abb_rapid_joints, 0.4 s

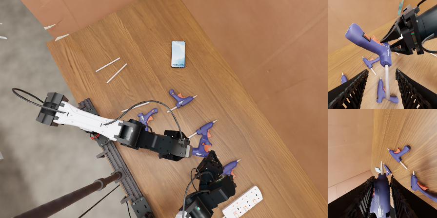R joints 6 78 56 -24 -28 78, 368 -135 202, 60 52 -61, -58 -25 -78, 30. L joints -49 81 63 -18 -7 -2, 300 -56 233, 62 -53 -59, -67 -75 -3, 55. Camera 218 -18 999, 11 17 -98, 85 -52 1
T_ROB_R: MoveAbsJ [6.3,77.9,55.7,-23.6,-27.6,77.8], vmax, fine, tool0;
T_ROB_R: g_MoveTo 29.6;
T_ROB_L: MoveAbsJ [-49.5,80.7,62.6,-17.9,-7.4,-2.0], vmax, fine, tool0;
T_ROB_L: g_MoveTo 55.3;

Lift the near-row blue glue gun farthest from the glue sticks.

T_ROB_R: MoveAbsJ [4.5,85.3,59.9,-28.4,-39.9,62.7], vmax, fine, tool0;
T_ROB_R: g_MoveTo 0.0;
T_ROB_L: MoveAbsJ [-44.7,72.1,56.9,-13.7,5.3,-0.8], vmax, fine, tool0;
T_ROB_L: g_MoveTo 55.9;
